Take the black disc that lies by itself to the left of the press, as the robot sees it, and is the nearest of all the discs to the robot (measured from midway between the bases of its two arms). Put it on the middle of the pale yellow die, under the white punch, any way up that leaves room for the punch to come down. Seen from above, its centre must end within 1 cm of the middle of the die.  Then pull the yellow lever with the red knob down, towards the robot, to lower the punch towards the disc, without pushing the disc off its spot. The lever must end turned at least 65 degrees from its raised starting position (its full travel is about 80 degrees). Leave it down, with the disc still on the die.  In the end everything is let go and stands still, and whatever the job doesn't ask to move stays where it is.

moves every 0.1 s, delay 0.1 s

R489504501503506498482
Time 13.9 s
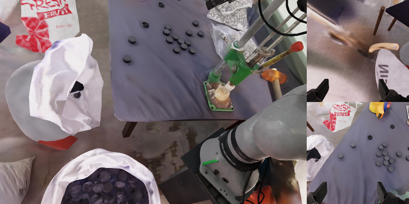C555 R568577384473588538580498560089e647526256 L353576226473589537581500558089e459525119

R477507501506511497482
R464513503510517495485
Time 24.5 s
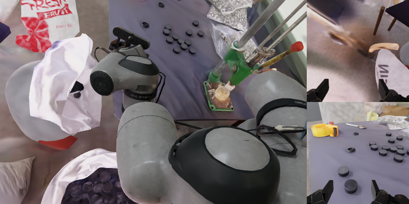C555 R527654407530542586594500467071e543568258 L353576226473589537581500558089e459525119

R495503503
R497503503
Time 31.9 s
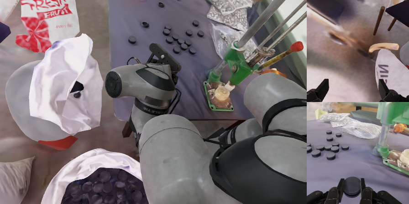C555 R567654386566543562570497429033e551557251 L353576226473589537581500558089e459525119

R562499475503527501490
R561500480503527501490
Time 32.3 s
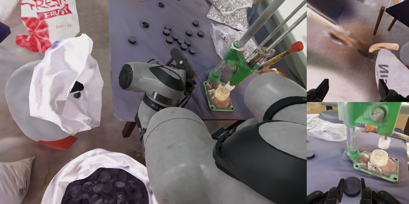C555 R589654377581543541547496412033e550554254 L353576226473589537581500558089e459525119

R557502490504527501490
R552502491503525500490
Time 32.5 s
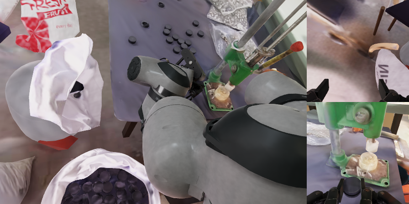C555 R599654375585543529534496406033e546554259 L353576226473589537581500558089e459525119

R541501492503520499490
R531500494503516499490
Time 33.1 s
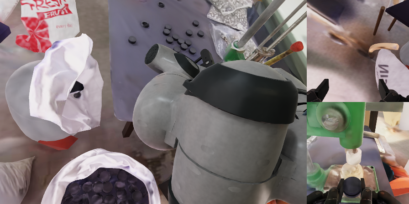C555 R613656373589544510513497401033e539554271 L353576226473589537581500558089e459525119

R499497501503501498490
R499497502503501498490
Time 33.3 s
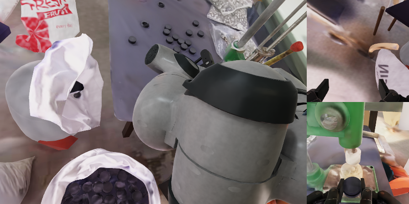C555 R613656373589544510513497401033e539554271 L353576226473589537581500558089e459525119

R499496502503501498490
R499496502503501498490
R499496502503501498490
R499496502503501498490
R499496502503501498490
R499496502503501498490
R498497503503501498490
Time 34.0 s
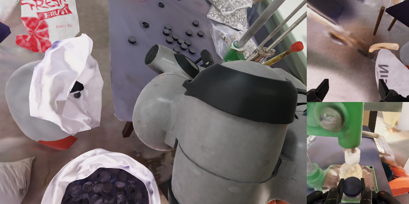C555 R613656372589544510512497401033e539554271 L353576226473589537581500558089e459525119

R498497504
R499497505
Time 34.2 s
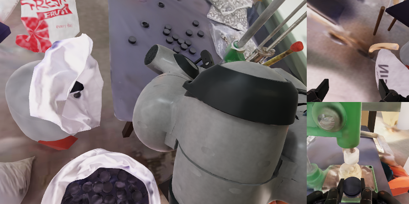C555 R613656372589544509511498401033e539554270 L353576226473589537581500558089e459525119

R500497505
R501496505
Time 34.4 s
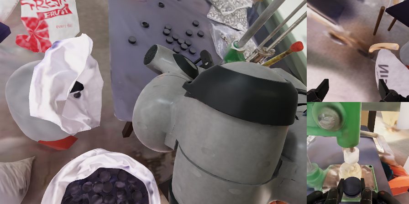C555 R613656372589544509511498401033e539554270 L353576226473589537581500558089e459525119

R501497504
R501497503
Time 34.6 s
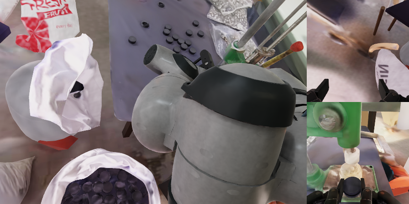C555 R613655372590543510511499401033e539555270 L353576226473589537581500558089e459525119

R500498502
R500498502
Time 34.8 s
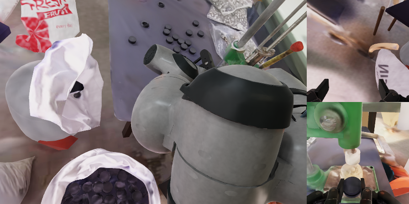C555 R613655373590543510511499401033e539555270 L353576226473589537581500558089e459525119

R500499501
R500499501
R509498503
R518497505
R526498506
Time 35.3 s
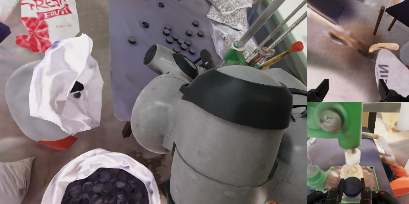C555 R614655373590543510511499401033e539556270 L353576226473589537581500558089e459525119

R532501507
R530505507
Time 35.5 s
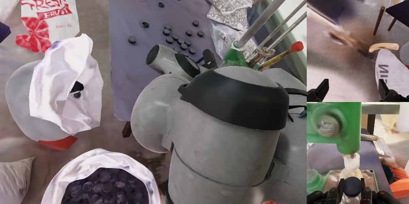C555 R617654373591541509510500401033e538556271 L353576226473589537581500558089e459525119

R527508506
R522508505499497501490
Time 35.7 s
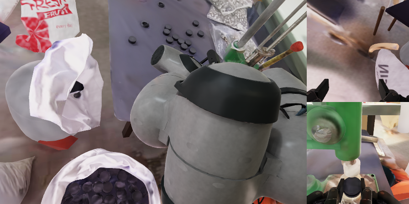C555 R620654374591541509510500400033e537557272 L353576226473589537581500558089e459525119

R518508505499497501490
R514506504499497501490
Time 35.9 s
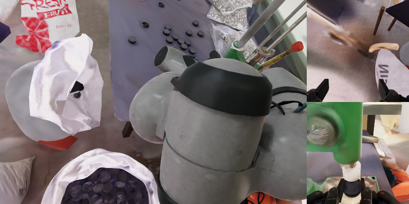C555 R623655374591541509509501400033e536558274 L353576226473589537581500558089e459525119

R510504504499497501490
R507503504498497501490
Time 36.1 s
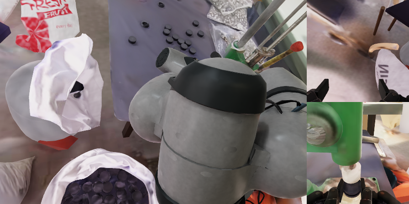C555 R625656374591541509510501400033e536559275 L353576226473589537581500558089e459525119

R506503503498498502490
R506503503498498502490
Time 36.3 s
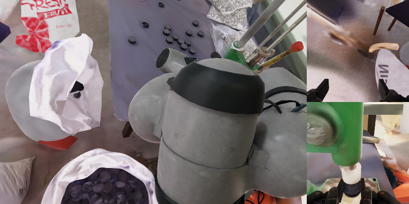C555 R625656374591541510510501401033e536559275 L353576226473589537581500558089e459525119

R505503503499498502490e499502502
R505503503499498502490
